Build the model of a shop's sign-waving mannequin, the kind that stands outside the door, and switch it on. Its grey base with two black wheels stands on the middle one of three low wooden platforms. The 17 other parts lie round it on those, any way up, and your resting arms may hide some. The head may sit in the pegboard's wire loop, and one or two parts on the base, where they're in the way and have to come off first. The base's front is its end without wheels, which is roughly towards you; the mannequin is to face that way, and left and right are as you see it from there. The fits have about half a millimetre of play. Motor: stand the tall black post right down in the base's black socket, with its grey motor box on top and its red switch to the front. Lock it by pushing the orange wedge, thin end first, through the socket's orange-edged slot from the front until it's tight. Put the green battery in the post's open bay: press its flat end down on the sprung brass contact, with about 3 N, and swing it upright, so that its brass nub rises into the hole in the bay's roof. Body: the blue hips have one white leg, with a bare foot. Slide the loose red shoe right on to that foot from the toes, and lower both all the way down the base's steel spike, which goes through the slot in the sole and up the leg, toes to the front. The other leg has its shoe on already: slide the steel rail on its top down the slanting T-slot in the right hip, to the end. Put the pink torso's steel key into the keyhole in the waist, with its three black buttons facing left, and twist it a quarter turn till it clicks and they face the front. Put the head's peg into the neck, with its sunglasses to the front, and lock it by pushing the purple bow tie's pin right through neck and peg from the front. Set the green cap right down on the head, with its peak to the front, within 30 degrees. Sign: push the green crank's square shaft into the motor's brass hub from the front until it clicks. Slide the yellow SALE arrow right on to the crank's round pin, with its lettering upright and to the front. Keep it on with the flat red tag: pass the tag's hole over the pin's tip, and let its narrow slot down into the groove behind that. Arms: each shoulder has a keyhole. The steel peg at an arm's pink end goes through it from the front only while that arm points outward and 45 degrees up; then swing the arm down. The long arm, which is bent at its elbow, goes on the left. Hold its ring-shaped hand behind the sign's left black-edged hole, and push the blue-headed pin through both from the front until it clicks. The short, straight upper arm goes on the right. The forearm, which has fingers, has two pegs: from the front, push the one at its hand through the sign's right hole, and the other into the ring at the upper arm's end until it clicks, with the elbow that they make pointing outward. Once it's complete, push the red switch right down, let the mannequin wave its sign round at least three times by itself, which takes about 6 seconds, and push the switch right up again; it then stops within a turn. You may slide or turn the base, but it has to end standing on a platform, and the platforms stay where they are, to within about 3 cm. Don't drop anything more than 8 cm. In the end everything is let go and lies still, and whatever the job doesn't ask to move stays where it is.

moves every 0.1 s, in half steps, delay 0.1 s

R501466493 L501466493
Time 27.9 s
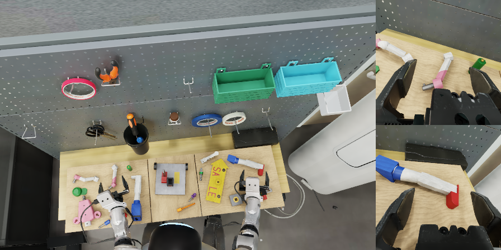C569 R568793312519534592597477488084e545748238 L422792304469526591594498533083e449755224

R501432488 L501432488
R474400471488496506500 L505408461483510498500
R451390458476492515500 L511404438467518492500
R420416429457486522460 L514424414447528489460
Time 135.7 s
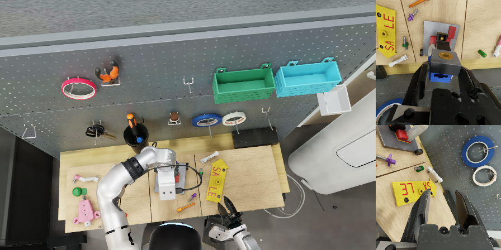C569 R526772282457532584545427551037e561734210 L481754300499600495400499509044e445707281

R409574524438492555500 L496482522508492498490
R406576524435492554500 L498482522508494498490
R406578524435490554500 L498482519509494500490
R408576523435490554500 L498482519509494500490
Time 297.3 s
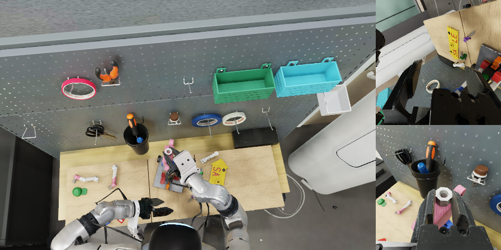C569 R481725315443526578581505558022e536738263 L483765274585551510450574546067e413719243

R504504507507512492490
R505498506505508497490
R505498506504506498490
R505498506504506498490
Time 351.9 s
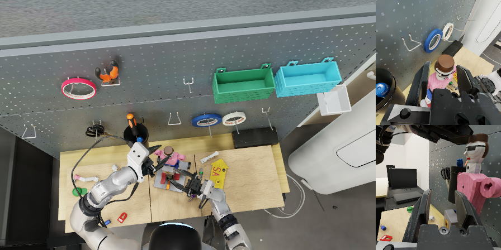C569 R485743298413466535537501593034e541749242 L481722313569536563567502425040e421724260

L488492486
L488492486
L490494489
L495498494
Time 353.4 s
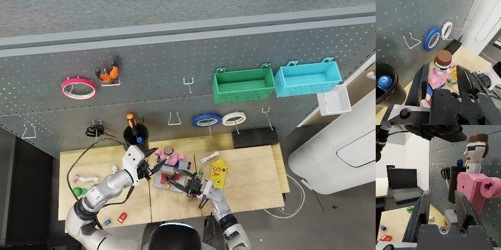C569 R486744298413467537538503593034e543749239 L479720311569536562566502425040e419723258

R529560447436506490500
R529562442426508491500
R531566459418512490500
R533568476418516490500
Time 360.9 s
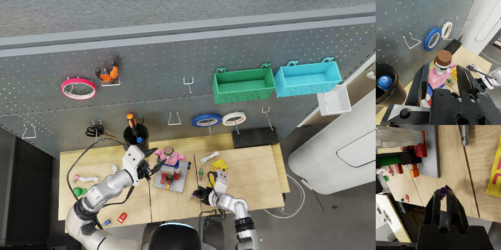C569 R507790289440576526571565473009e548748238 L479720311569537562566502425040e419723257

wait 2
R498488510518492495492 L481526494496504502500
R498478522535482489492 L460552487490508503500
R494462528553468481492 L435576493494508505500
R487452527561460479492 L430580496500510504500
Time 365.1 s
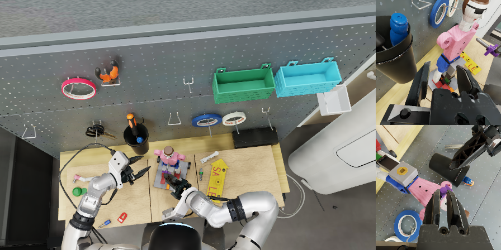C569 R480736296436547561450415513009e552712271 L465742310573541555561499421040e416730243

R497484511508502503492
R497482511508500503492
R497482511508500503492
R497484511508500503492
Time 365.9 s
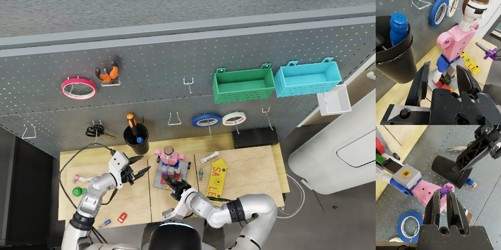C569 R479738295436549560450415516009e552720268 L465742310573541555561499421040e416730243

R498470519514502502492e489568470
R501472520514502502492e482566469
R504476521513502500492e475564465
R506478520512504501492e468562465
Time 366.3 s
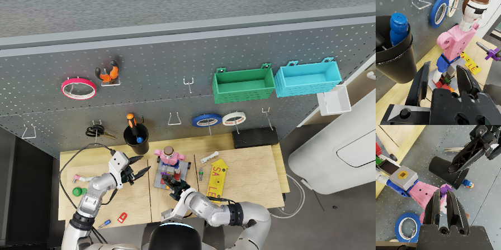C569 R479736295435547559451414514009e550733262 L465742310573541555561499421040e416730243

R507482519511504499492e459558465
R509486518510506497492e455552465
R509490518509504495492e462536475
R508492516507504496492
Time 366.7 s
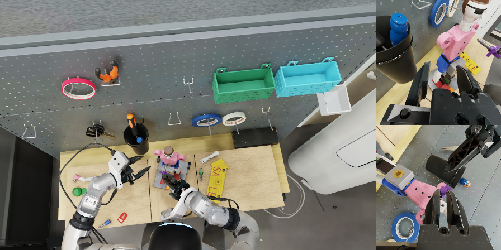C569 R478734295434544561452413511009e544741256 L465742310573541555561499421040e416730243

R508498512504504495492
R504500507
R503500505
R503498505
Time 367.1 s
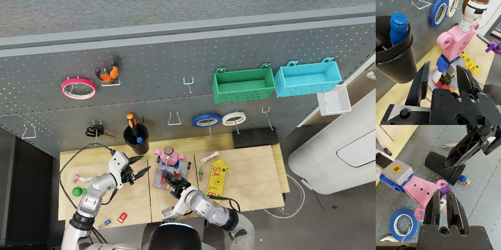C569 R479734296435545562450414511009e542743255 L465742310573541555561499421040e416730243

R503498505
R500498504
R500500504
R500498504
R500500504
R500500504
R500500504
R500500504
R501498511503502501492
R503498514
R503496519504500503492
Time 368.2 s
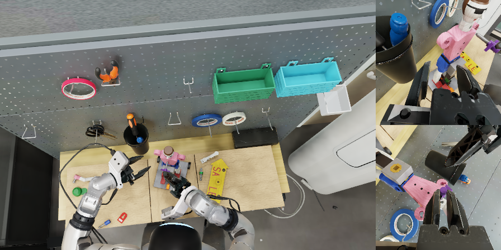C569 R479734298436544563451414511009e542743255 L465742310573541555561499421040e416730243

R504496521
R500496513
R499496507
R498496501
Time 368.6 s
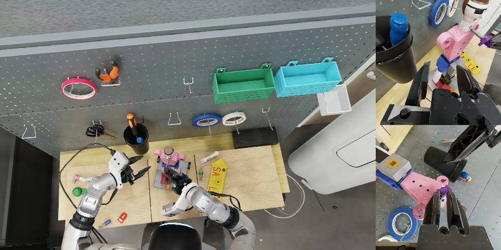C569 R480734300436543563451413510009e543742255 L465742310573541555561499421040e416730243

R498496501
R498494501
R498494501
R500496500
hold
R500496500
R498496501
R498496501
hold
hold
R500496500
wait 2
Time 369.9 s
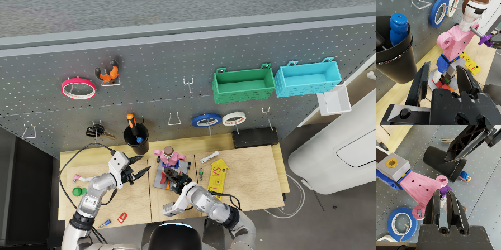C569 R480734300436543563451413510009e543742256 L465742310573541555561499421040e416730243

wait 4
R500498504
R500500509
R503502514
R504504516
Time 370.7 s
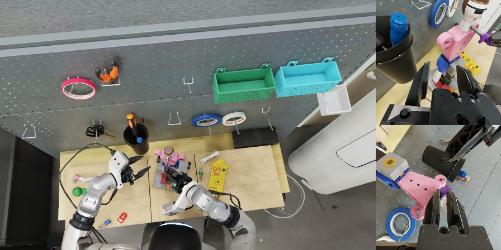C569 R480734301435543563452413509009e543742256 L465742310573541555561499421040e416730243

R504502512
R501500506
hold
hold
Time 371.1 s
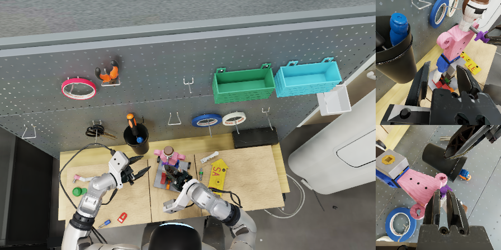C569 R480734302435543563451413509009e543741257 L465742310573541555561499421040e416730243

hold
R502500508
R503500514
R504500516
R505500518
R505500518
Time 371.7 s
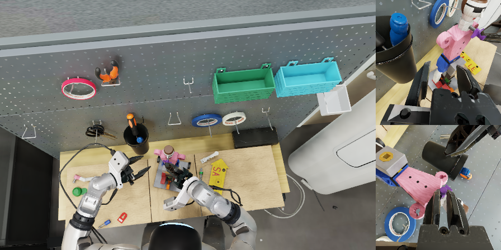C569 R481734305435543563451413509009e544740258 L465742310573541555561499421040e416730243

R505500518
R502500512
R501500506
hold
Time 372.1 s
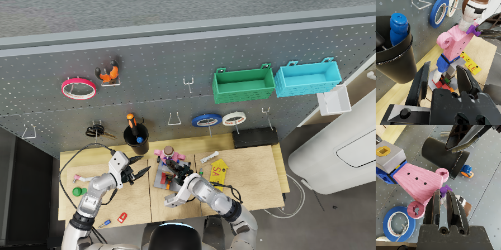C569 R481734307435543563451413509009e544740258 L465742310573541555561499421040e416730243

hold
hold
R501500502500500500514
R500500500500500500514
R507496492500500500511
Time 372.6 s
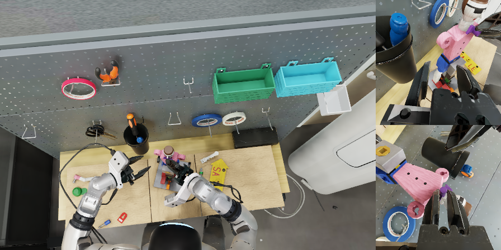C569 R481734307435543563452413509020e544740258 L465742310573541555561499421040e416730243

R513492486
R513492486
R513494486
R512496489
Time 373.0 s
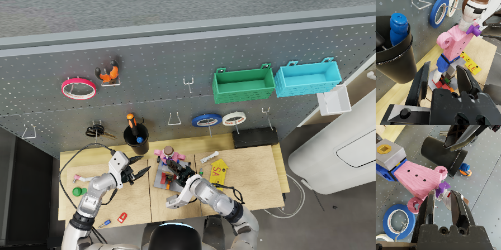C569 R483732305435542563452413509022e545739258 L465742310573541555561499421040e416730243

R514496488
R514496488
R513498486
R513496486
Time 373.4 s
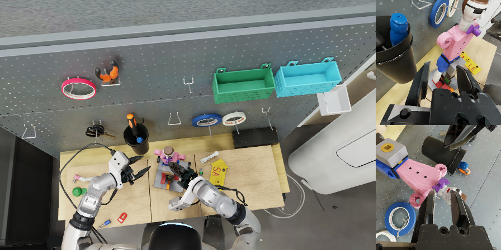C569 R485731303435542563452413508022e547739257 L465742310573541555561499421040e416730243

R509498491
R506502495
R504506498
R504506498
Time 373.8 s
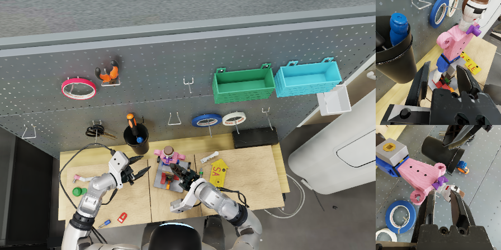C569 R486730302435542563452413508022e547740256 L465742310573541555561499421040e416730241

R502504499
R502504499
R502506499
R502504499
R502504499
R502504499
R502504499
R502504499
R502504499
R502504499
R502504499 L471522492500480500500
R502504499 L443542485498460501500
L412560478500438500500
L395560480505428502500
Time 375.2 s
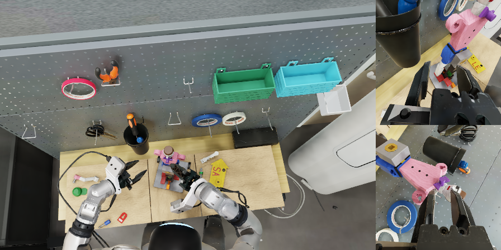C569 R486731302435543563452413509022e548740256 L457750307561543567576495435040e418733232

L383568479506422503506
L381568478505422506506
L381572474501422506505
L378580469498420505500
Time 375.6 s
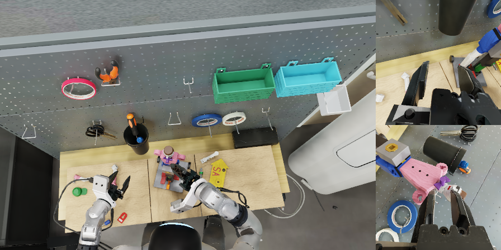C569 R486731302435543563452413509022e548740256 L436763303522543588597495477045e426739217

L379586466496420505500
L381592462495420503500
L383596457492422502500
L385594456494422501500
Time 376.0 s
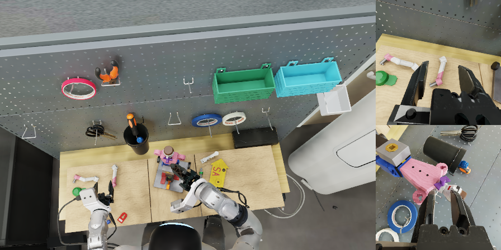C569 R486731302435543563452413509022e548740256 L415778297478544587596495527046e435746215

L384594454495422503500
L380594452493420504500
L402580454492434502500
L422566457492448502500
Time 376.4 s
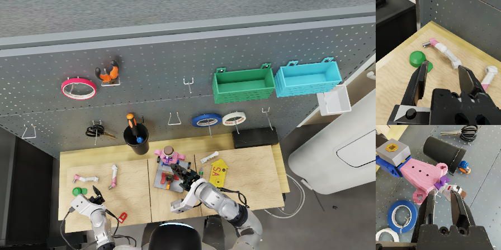C569 R486731302435543563452413509022e548740256 L395793292442546567574495567046e442752222

L459538469492472502500
L484520481495488503500
L500506491
L504504495
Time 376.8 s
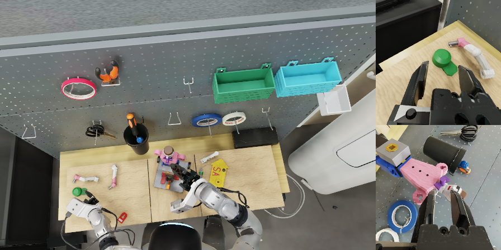C569 R486731302435543563452413509022e548740256 L389797288433547557564497577046e442754227

L506502499
L506502499
L506502499
L506502499
L507502501
L505502502
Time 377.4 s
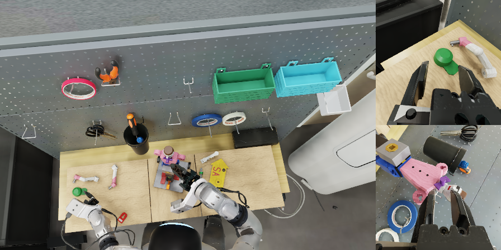C569 R486731302435543563452413509022e548740256 L389798288433547557564498577046e442754227

hold
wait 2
L484514517
L466526531497500499500
L459532530
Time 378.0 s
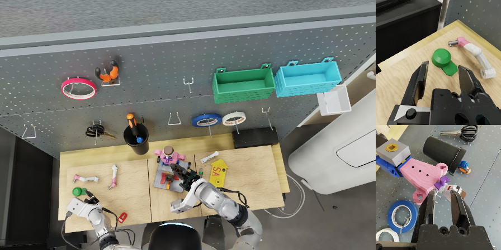C569 R486731302435543563452413509022e548740256 L388799292434546559565498576046e441753231

L461530516495498498500
L479522502
L489512497
L496504497
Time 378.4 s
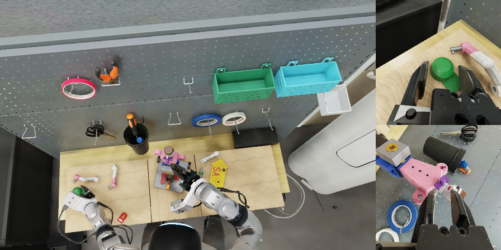C569 R486731302435543563452413509022e548740256 L383803293433548557564499576046e438752240

hold
L497496504501500502460
L497496504501500502460
L497496504500500500463
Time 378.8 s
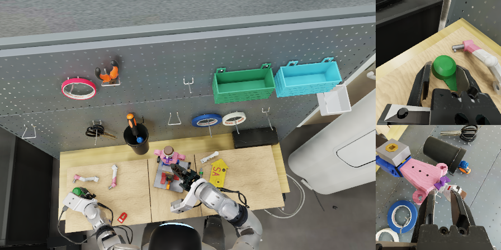C569 R486731302435543563452413509022e548740256 L383803293433548557565499576037e438752240

L499498503500500500463
L497498504500500500464
L497484504
L499472503
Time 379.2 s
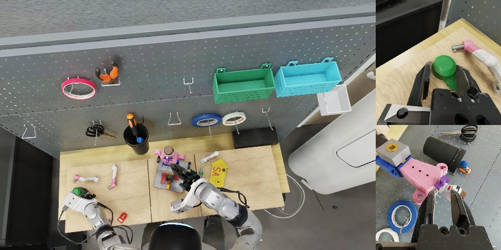C569 R486731302435543563452413509022e548740256 L383803293433548556564500577037e438752238

L501446506
L504430512
L504446512
L505470513
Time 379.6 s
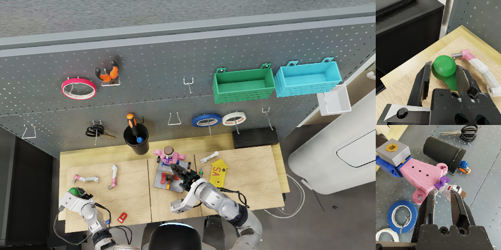C569 R486731302435543563452413509022e548740256 L383794293433548556565501576036e438752233

L500490509
L497494504
L497496504
L497496504
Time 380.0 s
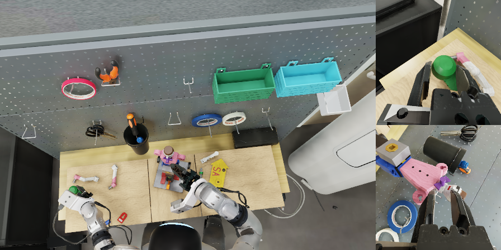C569 R486731302435543563452413509022e548740256 L383793294433548557565501576036e438752232

L497494504
L497494504
L497494504
L497496504
L497494504
L499496503
L499496503
L499496503
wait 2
L497464520511508503490
L495432539522518507490
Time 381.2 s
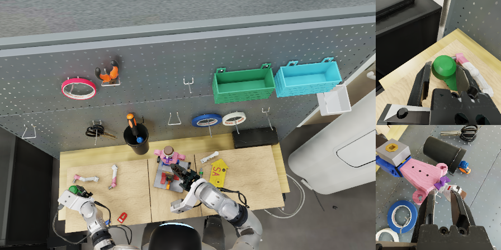C569 R486731302435543563452413509022e548740256 L383792294433547558565500576036e437751231

L502392555533530512490
L510370562539536514490
L522354561542540516490
L532350558542542516490
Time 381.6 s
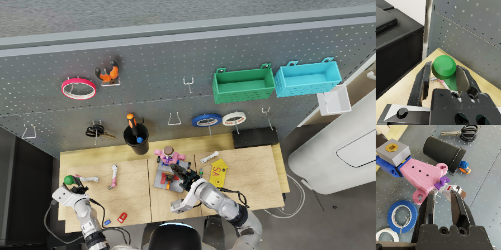C569 R486731302435543563452413509022e548740256 L384772304444529578580493560036e433749229

L545352549539544518490
L555350541537546519490
L569354529534548523490
L579358522534548523490
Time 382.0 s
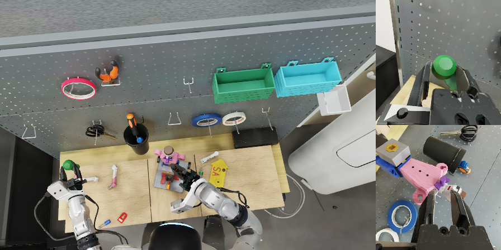C569 R486731302435543563452413509022e548740256 L394748312467506594594493534036e428745226

L591366511531550525490
L599372505528552524490
L611384492526554525490
L616392485524556526490
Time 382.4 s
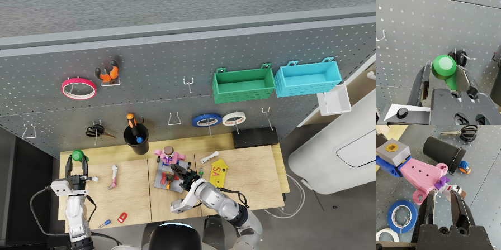C569 R486731302435543563452413509022e548740256 L412728314499489599600504502036e424741224

L626406478521558523490
L631416475518560522490
L636434472513560516490
L638448471507562514490
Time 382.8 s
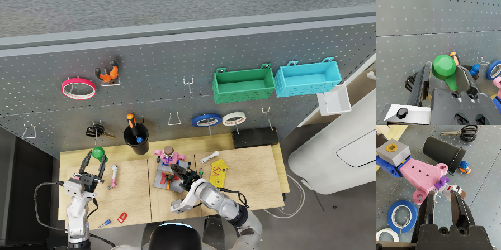C569 R486731302435543563452413509022e548740256 L436714310536482591592519467036e421737225

L643460471500566509490
L645472470494568505490
L645488493478566500490
L642502514463562499490
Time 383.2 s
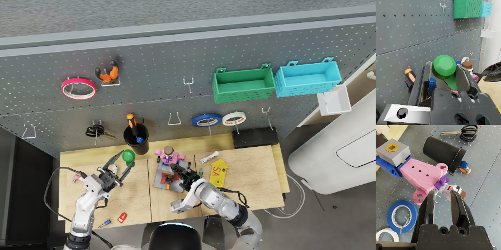C569 R486731302435543563452413509022e548740256 L463707306571485569570524433036e417731235

L628526538443548512490
L612550550430532525490e514420632
L573564546427514547490e525412613
L542572537432500560490
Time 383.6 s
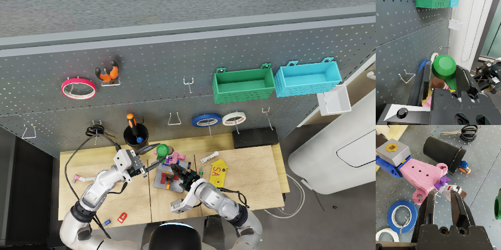C569 R486731302435543563452413509022e548740256 L486708311587513547546510412036e418719256

L502564526446490557490
L481548519461484547490
L477526512477488525490
L488504506490492507490
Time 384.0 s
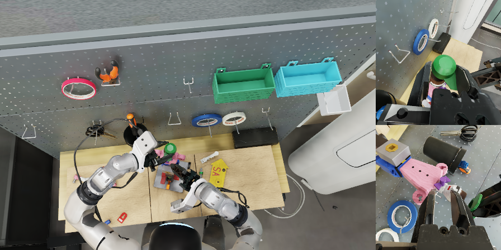C569 R486731302435543563452413509022e548740256 L486718314574551544549503413036e422710266

L497492506
L501484506
L501480506
L501480506
